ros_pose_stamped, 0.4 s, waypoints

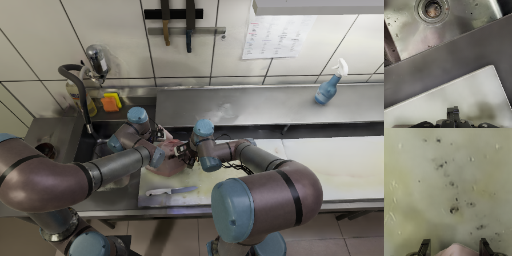R 405 -49 242, 5 17 -98, -96 29 0, 61. L 458 164 241, 0 0 -100, 91 -41 0, 0. Camera -94 -32 1242, 57 -2 -82, -3 -100 0
right_pose: {position: {x: 0.4050, y: -0.0487, z: 0.2417}, orientation: {x: -0.593, y: 0.800, z: 0.053, w: 0.071}}
right_gripper: {position: 0.0614}
left_pose: {position: {x: 0.4577, y: 0.1644, z: 0.2408}, orientation: {x: 0.838, y: 0.545, z: -0.001, w: 0.001}}
left_gripper: {position: 0.0001}

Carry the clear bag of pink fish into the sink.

right_pose: {position: {x: 0.4052, y: -0.0427, z: 0.2377}, orientation: {x: -0.593, y: 0.800, z: 0.054, w: 0.069}}
right_gripper: {position: 0.0609}
left_pose: {position: {x: 0.4555, y: 0.1584, z: 0.2348}, orientation: {x: 0.838, y: 0.545, z: -0.002, w: 0.000}}
left_gripper: {position: 0.0005}
